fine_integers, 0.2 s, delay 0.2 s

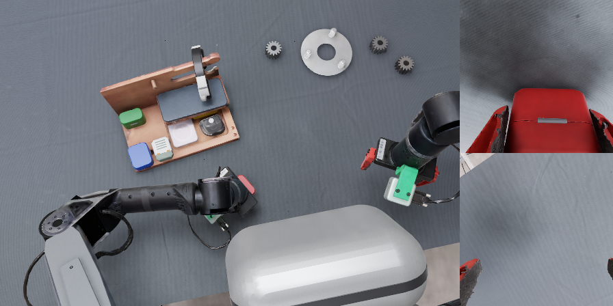R 256 -263 204, -16 9 -98, 52 86 0, 98. L 319 19 23, 17 -30 -94, 88 47 1, 58. Camera 165 84 1024, 24 -5 -97, -21 -98 0
25644,-26322,20352,-7925,-28553,-694,9805,31906,1861,2309,14516,24265,-2461,5805

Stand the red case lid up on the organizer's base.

25648,-26346,20340,-7930,-28552,-694,9880,31775,2297,4236,14534,24260,-2485,1716
